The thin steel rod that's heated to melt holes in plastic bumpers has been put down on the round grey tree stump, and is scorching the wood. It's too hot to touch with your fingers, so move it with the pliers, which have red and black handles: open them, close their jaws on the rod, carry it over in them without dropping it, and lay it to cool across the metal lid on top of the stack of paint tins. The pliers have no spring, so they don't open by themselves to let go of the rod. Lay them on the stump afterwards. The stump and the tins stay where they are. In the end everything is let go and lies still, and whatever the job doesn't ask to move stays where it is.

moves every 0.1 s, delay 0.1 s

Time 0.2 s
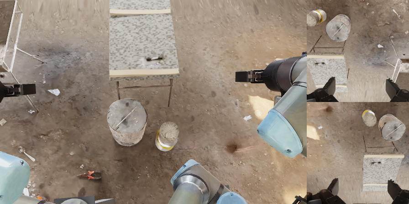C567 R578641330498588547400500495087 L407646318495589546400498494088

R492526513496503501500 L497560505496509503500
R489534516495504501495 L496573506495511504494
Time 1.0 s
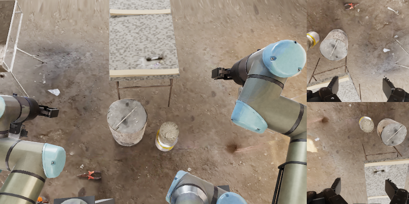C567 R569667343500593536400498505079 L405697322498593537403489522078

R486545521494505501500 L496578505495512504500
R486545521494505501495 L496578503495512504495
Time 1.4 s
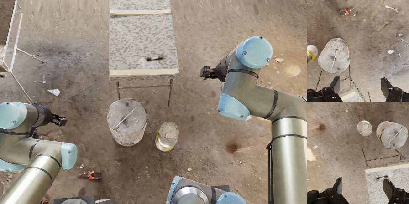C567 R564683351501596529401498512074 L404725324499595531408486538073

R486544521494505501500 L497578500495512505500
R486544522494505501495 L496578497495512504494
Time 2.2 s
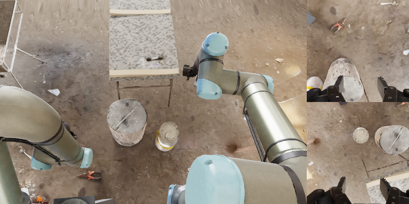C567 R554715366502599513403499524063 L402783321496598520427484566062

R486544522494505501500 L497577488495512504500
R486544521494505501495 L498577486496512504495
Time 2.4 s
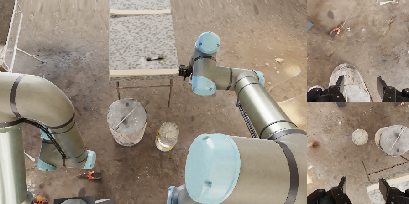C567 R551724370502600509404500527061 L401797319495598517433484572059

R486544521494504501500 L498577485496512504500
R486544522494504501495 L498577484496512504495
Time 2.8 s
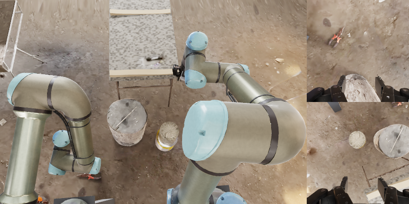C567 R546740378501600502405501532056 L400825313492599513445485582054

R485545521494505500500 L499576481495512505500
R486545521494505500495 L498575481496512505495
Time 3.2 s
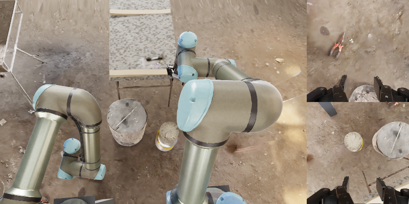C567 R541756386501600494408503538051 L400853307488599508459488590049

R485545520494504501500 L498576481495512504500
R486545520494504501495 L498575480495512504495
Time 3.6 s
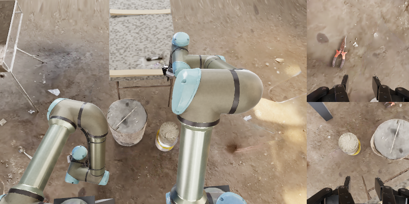C567 R535772394499599487410505543046 L399881300484599504474492596044

R485545521494505500500 L498576481496511504500
R485545521494505501495 L498576481496511504495
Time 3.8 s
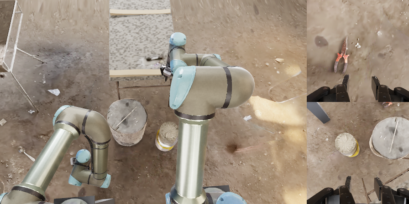C567 R533780398498599483411506546043 L399895297482598503481494598042

R485544520494505501500 L498576481496511504500
R486543519494504501495 L499576481496509503500
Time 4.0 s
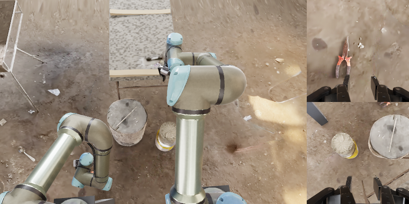C567 R530788402497598480413507549041 L398909293480598502488496599039

R486542519494504500500 L499576482496508503500
R488537516495504500500 L499573484498506502500
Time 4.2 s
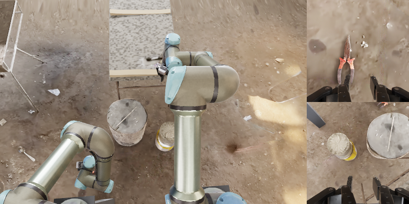C567 R528796405496597476414509550038 L398923290478598500494498600038

R490533514495504501500 L499571486498504502500
R492526511496503501500 L499555489
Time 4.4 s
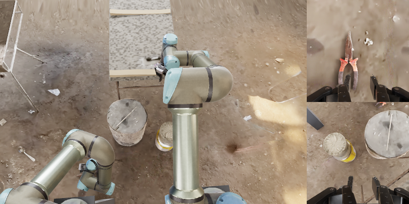C567 R525802408495596473415510552037 L398936287477597500497499600038

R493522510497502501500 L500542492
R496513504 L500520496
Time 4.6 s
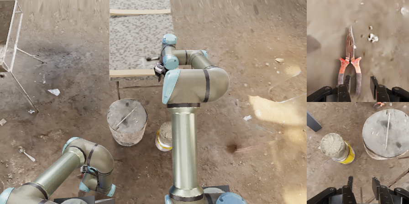C567 R524807411494595471416511554037 L398946286476597499498500600038

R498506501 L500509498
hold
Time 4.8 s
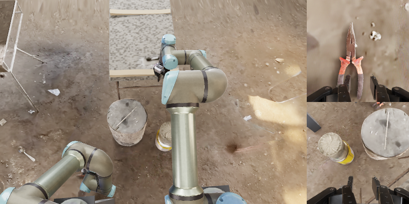C567 R523809412493595470417511554037 L398950285476597499498500600038

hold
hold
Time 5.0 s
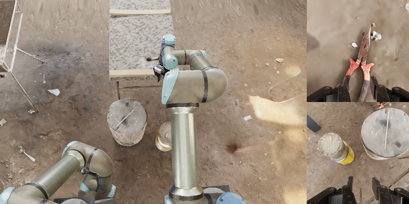C567 R523809411493595470417511554037 L398950285476597499498500600038

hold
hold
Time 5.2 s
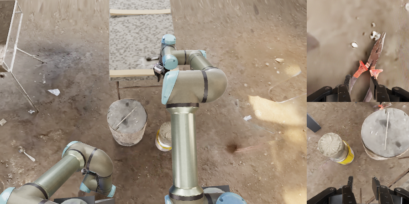C567 R523809411493595470417511554037 L398950285476597499498500600038

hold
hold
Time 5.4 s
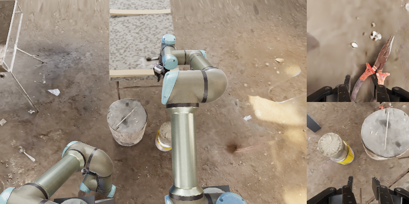C567 R523809411493595470417511554037 L398950285476597499498500600038

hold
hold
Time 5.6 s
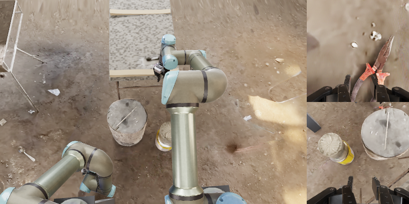C567 R523809411493595470417511554037 L398950285476597499498500600038

L504501505500506500500
L507502509500511500500
L514505518500522501500
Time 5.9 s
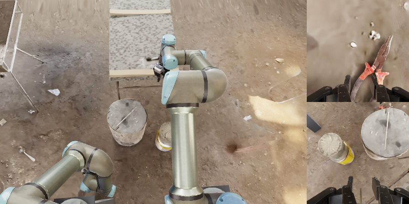C567 R523809411493595470417511554037 L399950286476597500502500600038

L518508523500528502500
L519514525500530502500
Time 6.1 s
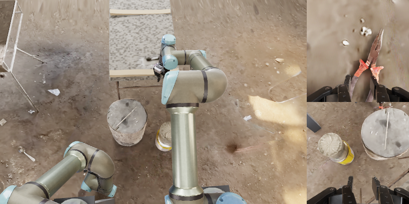C567 R523809411493595470417511554037 L402951290476597504516500599038

L516519521500526501500
L509524512500516501500
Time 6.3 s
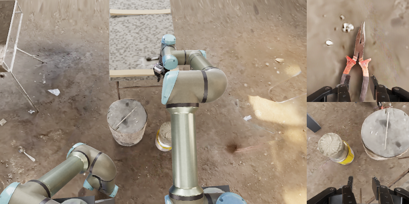C567 R523809411493595470417511554037 L405954295476597509534500594038

L505525505499508501500
L500521499
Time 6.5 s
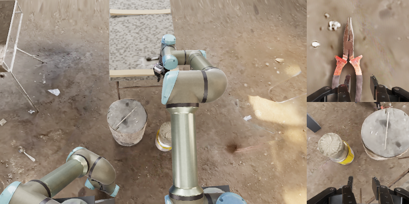C567 R523809411493595470417511554037 L407958297476597511543500590038

L500516499
L499511498
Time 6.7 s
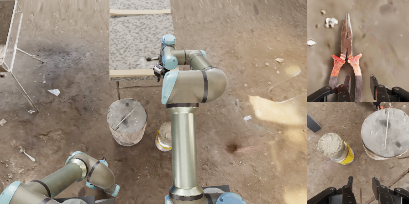C567 R523809411493595470417511554037 L407962297476597511544501590038

L499508498
L499504498500500500463
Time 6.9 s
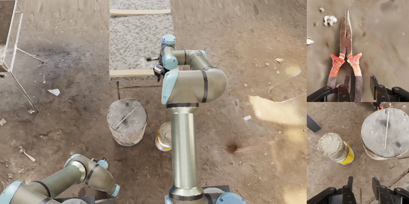C567 R523809411493595470417511554037 L407964297476597511544501590038

L500503498500500500463
L500501499500500500463
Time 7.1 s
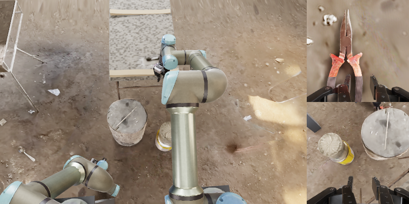C567 R523809411493595470417511554037 L407964297476597511544501590030

L500501499500500500478
L499500499500500500487
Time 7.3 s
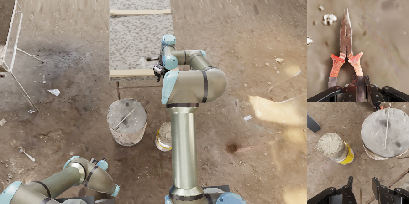C567 R523809411493595470417511554037 L407965297476597511544501590014

L500500499500500500487
L499500499500500500487
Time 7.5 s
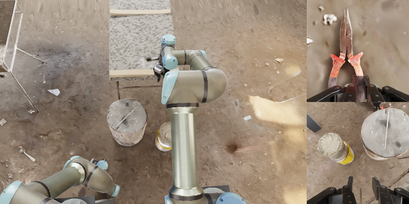C567 R523809411493595470417511554037 L407965297476597511544501590014

L500489500
L500477501
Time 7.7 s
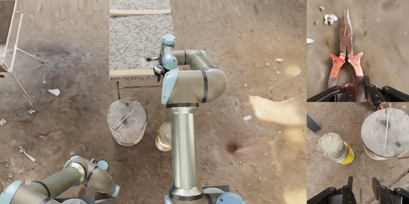C567 R523809411493595470417511554037 L407964297476597511544501590014

L503454504500499499490
L505440508500498498490
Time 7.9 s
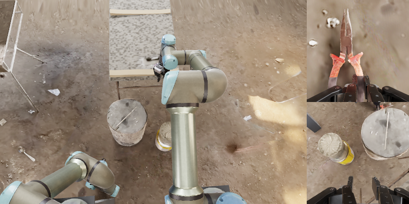C567 R523809411493595470417511554037 L407959296476597511544501590014

L509428514501496497490
L511427517501495497490
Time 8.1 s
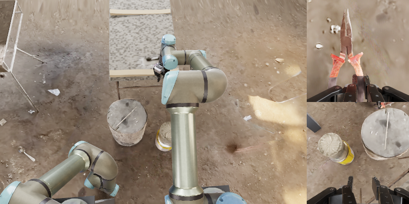C567 R523809411493595470417511554037 L408948298477597510543500590014

L513426520501494497490
L513426521501493496490
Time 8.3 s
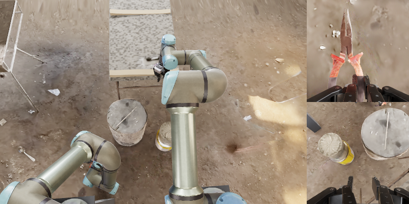C567 R523809411493595470417511554037 L410934301479597510540499592014

L514427521501493496490
L514427521501493496490
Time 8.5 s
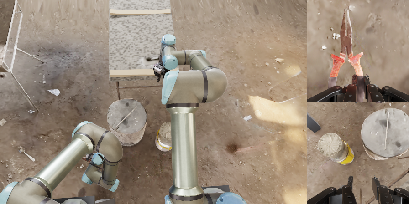C567 R523809411493595470417511554037 L412921304481598510536498593014

L514427522501493496490
L514426523502492495490
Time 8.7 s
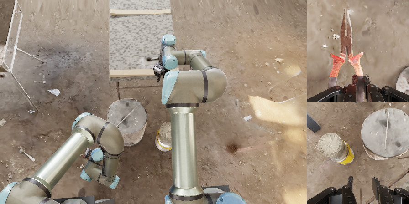C567 R523809411493595470417511554037 L415907308483598509532497595014

L515427523502492495490
L516428524501492495490
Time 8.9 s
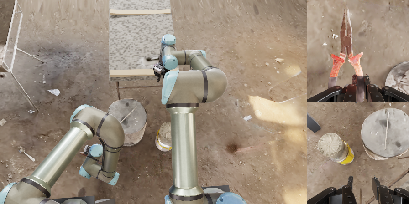C567 R523809411493595470417511554037 L417894312485598509527495596014

L518430527501491495490
L519431530501490495490
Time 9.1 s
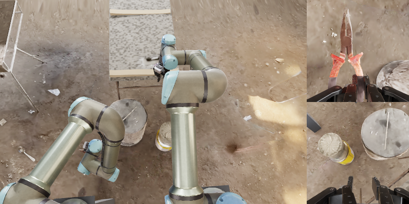C567 R523809411493595470417511554037 L420881316488599509522493597014

L523436535502488493490
L526439539502487492490
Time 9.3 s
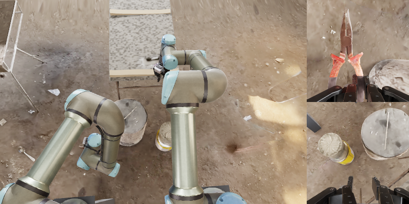C567 R523809411493595470417511554037 L424868322491599509515492599014

L531448546502484491490
L534453550502483490490
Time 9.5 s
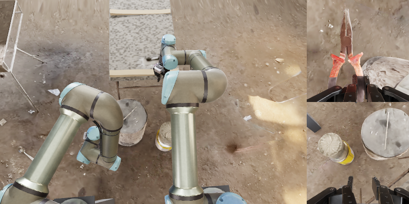C567 R523809411493595470417511554037 L429857330495599510506490599014

L537464557503480489490
L539470560503480488490
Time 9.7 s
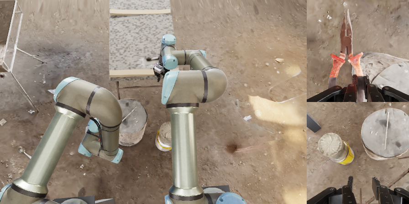C567 R523809411493595470417511554037 L435849339500599511494489599014

R491503498 L541482563503479488490
R482506496 L542488564503479487490
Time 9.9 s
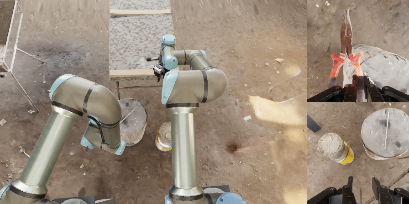C567 R523809411493595470417511554037 L443845350506599514480488597014

R463511494 L543497565503478487490
R451514492 L543500565502478487490
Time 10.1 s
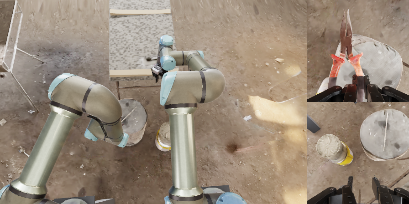C567 R519810410493595470417511554037 L450843362512598517466488593014

R440520489 L543506563502478487490
R439524487500501500500 L543507563502478487490
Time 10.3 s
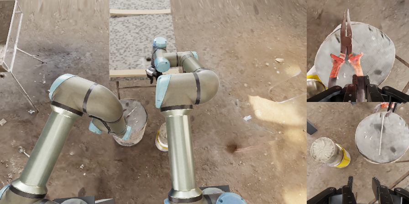C567 R509813409493595470417511554037 L458843374518596521452490587014

R452536485 L542508560503479488490
R466544484 L540508558502480488490
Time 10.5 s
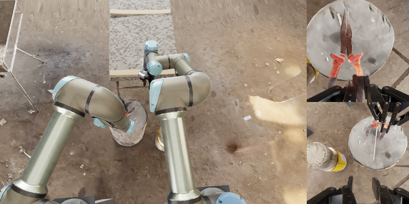C567 R498818406493595470417511554037 L466844386522594525440493579014

R484541486 L531507544502484491490
R492532490 L523505533501488493490
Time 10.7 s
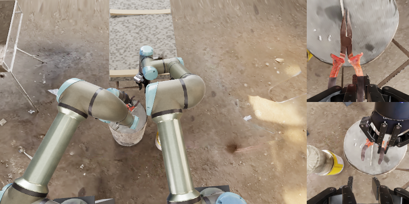C567 R493826403493595470417511555037 L473845397526592530430497571014

R499516495 L511503515500494497490
R499507498 L505502506
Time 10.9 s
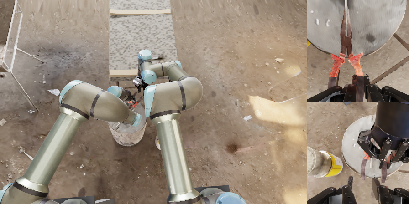C567 R492831401493595470417511555037 L476846402527591532425499566014

L501501499
hold
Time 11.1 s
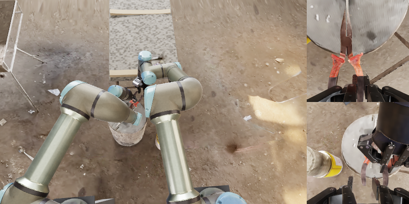C567 R492832401493595470417511555037 L477846403527591532424499565014

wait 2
R500509500501499500500
R499518498501497501500
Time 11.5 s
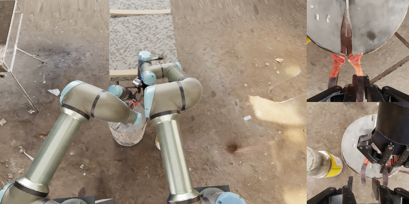C567 R492833401493595470417511555037 L477846403527591532424500565014

R499526497501496502500
R498527496500496502500
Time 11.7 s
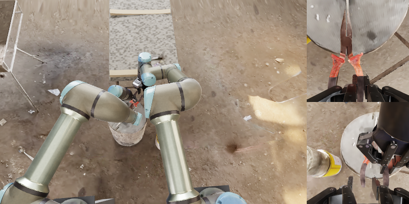C567 R492836401493595471416510553037 L477846403527591532424500565014

R499518497500498501463
R500509498500499500463
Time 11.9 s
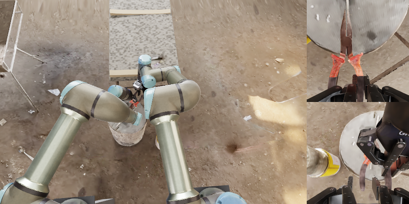C567 R491841400493595471415509551037 L477846403527591532424500565014

R500501499500500500463
R500500500500500500478
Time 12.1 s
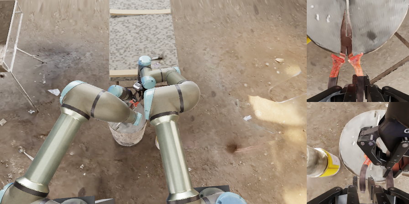C567 R491842400493595471414509551016 L477846403527591532424500565014

R500500500500500500488
R500500500500500500488
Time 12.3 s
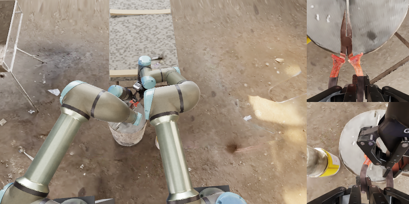C567 R491842400493595471414509551011 L477846403527591532424500565014

R502504496501504501488 L497504500499499497490
R504507492502509502490 L495508500497498495490
R506509489503512503490 L493511501496497493490
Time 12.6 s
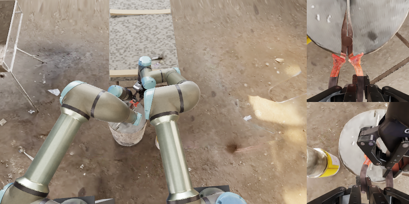C567 R491843399491595472416508553011 L477847403529591531424502565014

R506508490504513502490 L494510502496497493490
R504509493503508501490 L495511501498498495490
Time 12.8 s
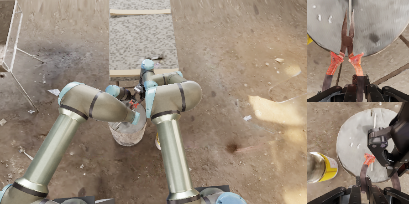C567 R492845397487596474420505560011 L476849403532590529423507564014

R501510497501504500490 L496511501
R500509501 L498511500
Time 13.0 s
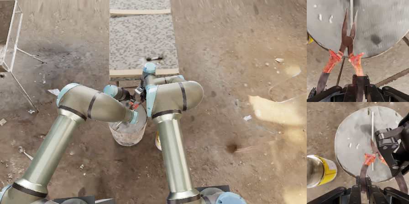C567 R493847395486596477423504564011 L476851403535589529423510563014

R500510500 L497510499
R500507500 L498507499
